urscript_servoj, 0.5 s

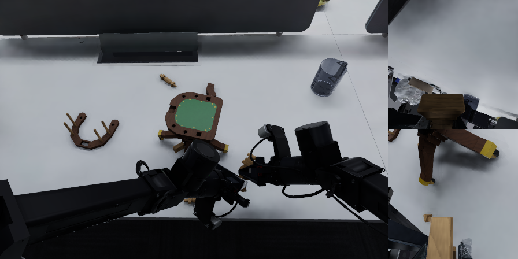R joints 21 73 40 -18 -34 21, 268 -106 107, 28 69 -66, 27 -72 -64, 25. L joints -54 98 56 2 12 163, 252 -89 92, 26 -72 -64, 70 60 -38, 19. Camera 4 4 707, 54 2 -84, -1 -100 -3
servoj([0.3632, 1.2727, 0.6925, -0.3074, -0.5878, 0.3722]) # right
rq_move(181) # right
servoj([-0.9421, 1.7119, 0.9813, 0.0283, 0.2088, 2.8421]) # left
rq_move(201) # left

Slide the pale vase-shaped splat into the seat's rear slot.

servoj([0.3629, 1.2715, 0.6887, -0.3006, -0.5818, 0.3815]) # right
rq_move(255) # right
servoj([-0.9421, 1.7124, 0.9813, 0.0282, 0.2085, 2.8429]) # left
rq_move(255) # left
